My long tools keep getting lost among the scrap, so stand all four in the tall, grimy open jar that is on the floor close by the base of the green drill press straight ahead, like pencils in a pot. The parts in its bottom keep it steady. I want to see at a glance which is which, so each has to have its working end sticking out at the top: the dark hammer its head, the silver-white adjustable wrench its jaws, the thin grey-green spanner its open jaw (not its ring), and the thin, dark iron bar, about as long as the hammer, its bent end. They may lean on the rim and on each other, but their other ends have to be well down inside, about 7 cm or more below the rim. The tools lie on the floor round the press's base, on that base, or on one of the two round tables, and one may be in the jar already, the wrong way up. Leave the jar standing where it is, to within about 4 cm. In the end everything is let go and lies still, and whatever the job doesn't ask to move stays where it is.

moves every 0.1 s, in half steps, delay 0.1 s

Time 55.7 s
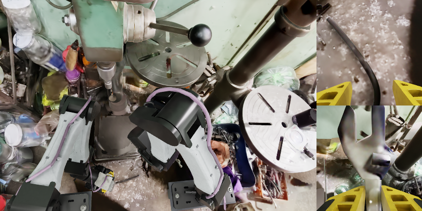C564 R539676315535540584593472474017 L487742259566573480468504405044

R522484495512510491490 L492500494494506504500
R522486495510508490490 L492504504496506504500
R524488493511508488490 L494506508498506504500
R520490495508508490490 L493506512498506504500
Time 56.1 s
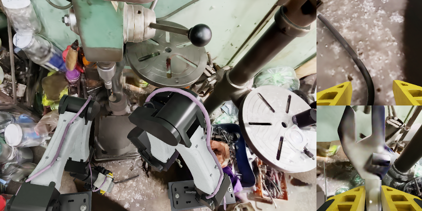C564 R539675316536538585592473472017 L486743258563574477465501406044

R514492497506506492490 L496502506
R510492498506504494490 L496496502
R508496496 L498494500
R504498498 L500492502
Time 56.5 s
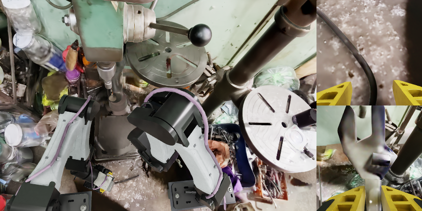C564 R541674315540534585591472469017 L485745259561575476463501407044

L502492502
L502492504
L502492504
L502494506
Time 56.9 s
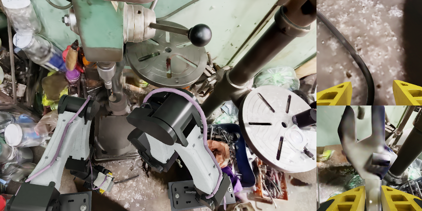C564 R541674315541533585590471468017 L485744258561575475463499407044

L502496504
hold
hold
hold
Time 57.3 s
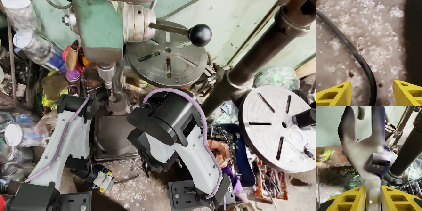C564 R541674315540533585590471468017 L485744259561575475463499407044

hold
R500510496502502504490
R500518494504504506490
R503542484504504504490
R503560478
R507572472502502500490
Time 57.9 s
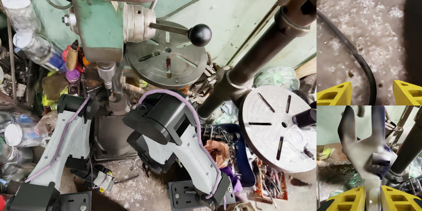C564 R541678314540533585590471468017 L485744259561575475463499407044

R511572473502504500490
R513568475502504498490
R511566477
R513562477502504496490
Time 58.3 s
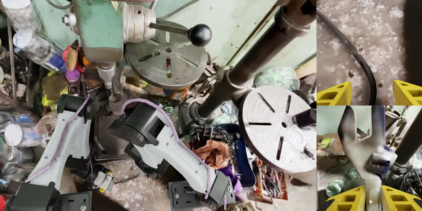C564 R541691310540534585591471469017 L485744259561575475463499407044

R515558477502504494490
R519548479500504494490
R519542481500504492490
R519534483500502492490 L496516502
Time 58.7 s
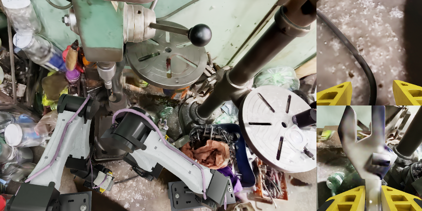C564 R541701307540534585591471469017 L485744259561575475463499407044

R513532485500502492490 L494530502500502498500
R515526485496502494522 L494540498
R513524487492502496522 L493540478494502500500
R521518483490504494518 L496530460490504502500
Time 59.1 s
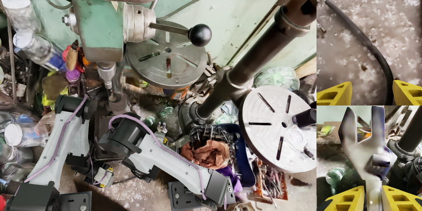C564 R541705306539533586591472469028 L485748264562575479463504407044

R527516477488506491500 L496524460488502501500
R527512473488506489500 L497520470492502502500
R525508471488504489500 L497520472492502502500
R521504471488504491500 L497516472492502502500
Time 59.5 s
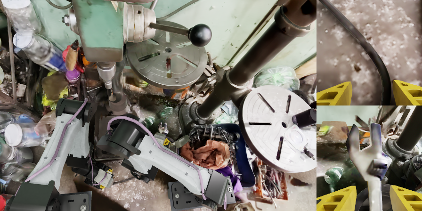C564 R541706304541533585590471468037 L484751263562575478463503407044

R517498473490506492500 L497514470492502502500
R513496473490506494500 L497510470492502502460
R509492474492508494500 L497508470492502502460
R509488470490508494500 L499496472492500500478
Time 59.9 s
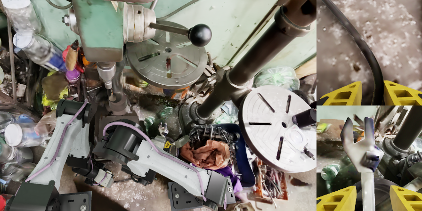C564 R542706301541533585590469468037 L484752263563575477463503407016

R512488467486510491500 L499484474492500500491
R514486465479510487500 L500454468486494499491
R514486463471512483500 L501426470482488499491
R516488467469512480500 L503422486484486499491
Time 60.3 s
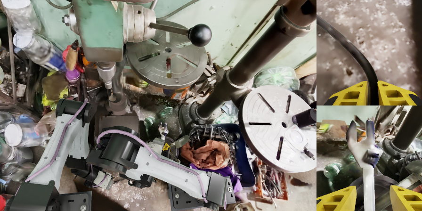C564 R541704299541532585590468469037 L484751260563574475463500407010

R515460471461518482500 L506412508480474499491
R519432473453522484500 L505404518476466501491
R523408473445524485500 L505392518468458502491
R531404473439522483500 L505390516464454502491
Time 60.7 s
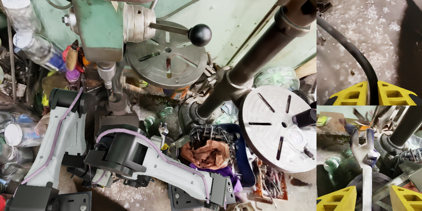C564 R538696297545542579588463470037 L484734260565572475474490404009

R544414468433518481500 L505396514462452502491
R552420462429514479500 L506398508458452502491
R556420459427510480500 L506398504458452502491
R556420457425508484500 L506400504458450502491
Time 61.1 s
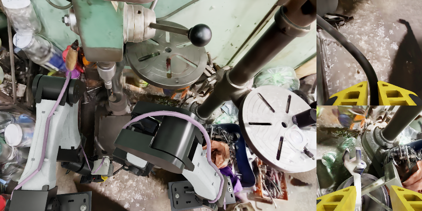C564 R539680297550558564586459471037 L484717265568571481496477403009

R558420451422504488500 L506402504458450500491
R559418447420502492500 L506408504458450500491
R565416439418498498500 L508412504458450500491
R565414435418494502500 L510414504458450500491
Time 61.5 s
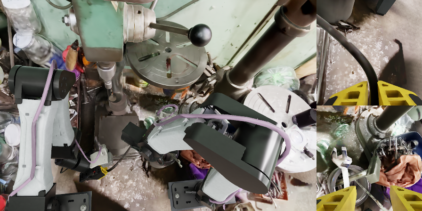C564 R544665297549573547587456478037 L484702267571569486519462409009

R559410435419490510500 L512418507458448500491
R549406436421486516500 L514422509458448500491
R541408442427486521500 L519434511462454498491
R535414444433484523500 L523446511466460498491
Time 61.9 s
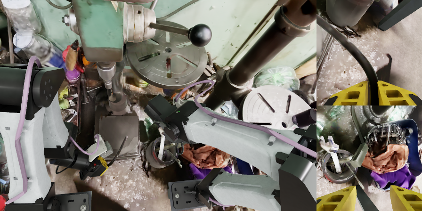C564 R551651296543585529590459487037 L485690270572569493538451422009

R527426443439484523500 L526458509470468497491
R522430459453490524500 L530468507472474497491
R517430475467498526500 L532474510476478497491
R516426493479504527500 L536478510476480497491
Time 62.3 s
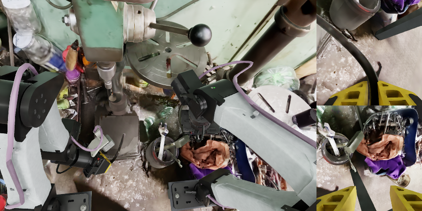C564 R558637296534593512594466496037 L488682271573568496551441438009

R507442488485504525500 L529482513484484497491
R495466478485498519500 L539482520484482497491
R488488467483496515500 L551478522480480497491
R484494467483496513500 L567476523478480497491
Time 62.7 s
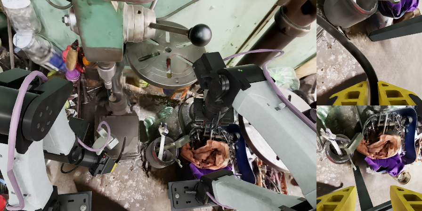C564 R561629299529595510596472493037 L493680270574567493555434449009

R485494471487498513500 L573474530476476497491
R485494473487500513500 L578476534474474497491
R485492475489500514500 L584476540476472497491
R487492479491500512500 L590474538476470497491
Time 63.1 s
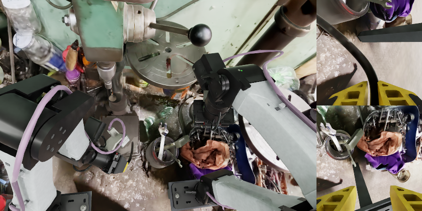C564 R561629297527596507596473495037 L503677269575565487558427465009

R489494485496500510500 L594474537476468497491
R492498490496500506500 L597472533480472497491
R496500496 L601472531486476495491
L575478532494480496491
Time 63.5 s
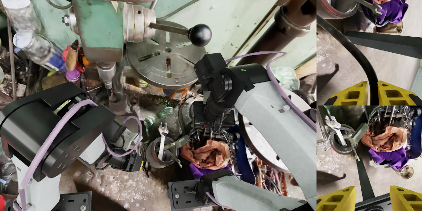C564 R559628295523597504597477496037 L515674269576563483560423481009

L573478530494478496491
L571480527492476496491
L577480528492476496491
L575480524494478494491
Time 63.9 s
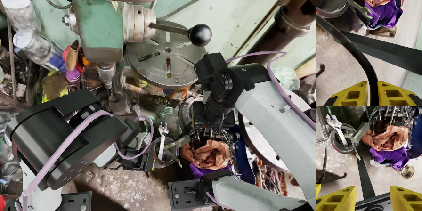C564 R559628295522597504597478497037 L524672269577562482561421492009

L563484525496480494491
L553490525498482496491
L547490524500484496491
L545490524504486494491
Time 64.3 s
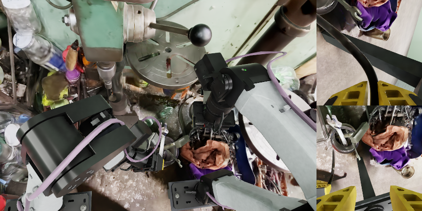C564 R559628295522597504597478497037 L533670268578560481561421503009

L541490522506488494491
L539490522506488494491
L541490522506490492491
L541488524508490492491
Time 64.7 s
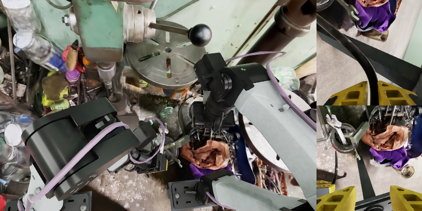C564 R559628295522597503597478497037 L535670267578560481562422507009

L537490524510492492491
L531490526510492492491
L527492525512494493491
L525492525512494493491
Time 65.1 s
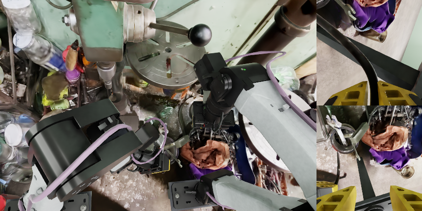C564 R559628295523597504597478497037 L537669267578559481562422510009

L525492525512494493491
L525492525512494493491
L521492521512496493491
L515492515510496492491
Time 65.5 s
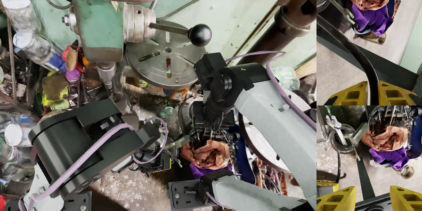C564 R559628295523597504597477497037 L539669269579559484561421510009

L510494508506498494491
L506496504
hold
hold
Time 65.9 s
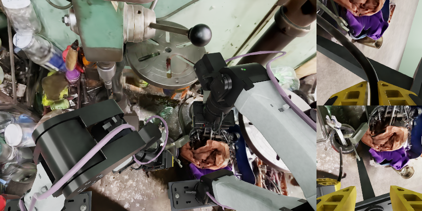C564 R559628295523597504597477497037 L540668270581557487558419507009

hold
hold
L506504500498502498491
L516506501496504494491
L526524505494504494491
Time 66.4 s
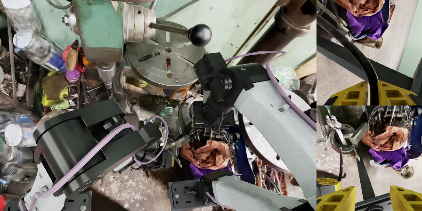C564 R559628295523597504597477497037 L541669271581557487558419507009

L532538504492506492491
L534548506492508492491
L532552506492508492491
L522552507494508492491
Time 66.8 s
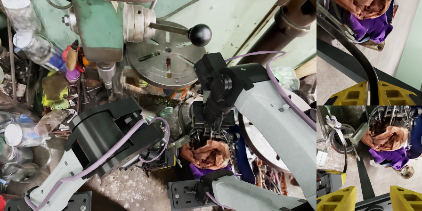C564 R559628295523597504597477497037 L545678273581556485558419510009

L512554507496506494491
L502558506496504496491
L498560504498504496491
L498554508498504496491
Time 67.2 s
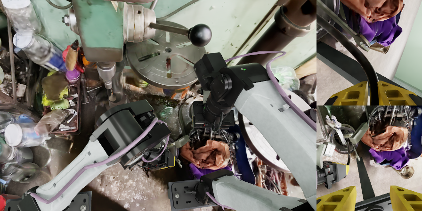C564 R559628295523597504597477497037 L547689273581556482558419511009

L497548512
L497540512500504496491
L496536508500504496491
L494532504
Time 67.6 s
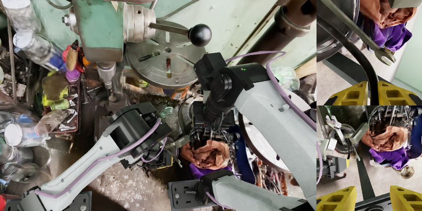C564 R559628295523597504597477497037 L547698275581556482558419512009

L492532504
L492520500498504498522
L492510498498504498522
L492500494498504498517
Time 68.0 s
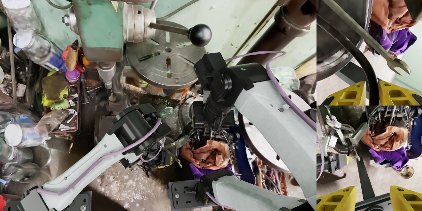C564 R559628295523597504597477497037 L547703276581555483558419511022

L490502496
L488504493
L488504493
L471508489494506506500
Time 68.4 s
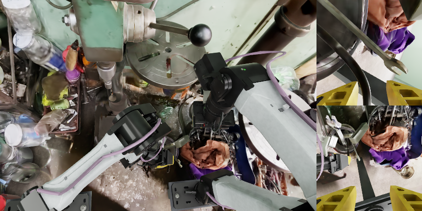C564 R559628295523597504597477497037 L548702276582554482556418510031

L453512484491508512500
L425490478489502515500
L411460476489498517500
L418420466491498516500
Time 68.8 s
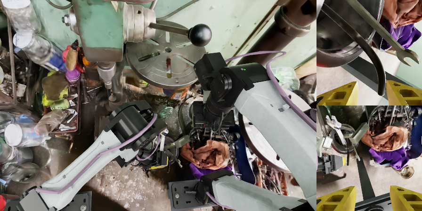C564 R559628295523597504597477497037 L542704275580556480559420512031

L432396457493500514500
L449390441495502514500
L448398425493502518500
L463440444493502518500
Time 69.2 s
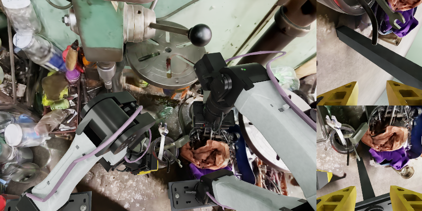C564 R559628295523597504597477497037 L528687267576562478565426516031

L478478467493500516500
L485508489493496514500
L484514491493496514500
L488510495496496510500
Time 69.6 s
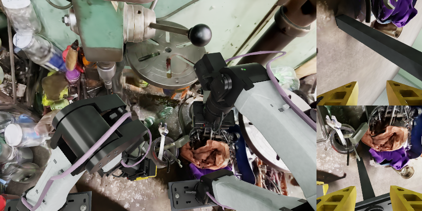C564 R559628295523597504597477497037 L525680262574563476567428516031

L490508494496496510500
L492506498498496508500
L494502498498498506500
hold
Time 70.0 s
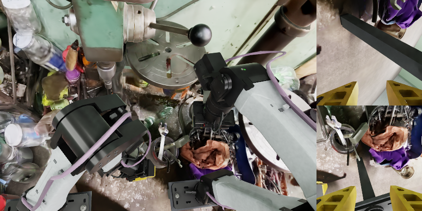C564 R559628295523597504597477497037 L524682262571566476570431518031

L502496498
L504494500
L504494502
L504496502
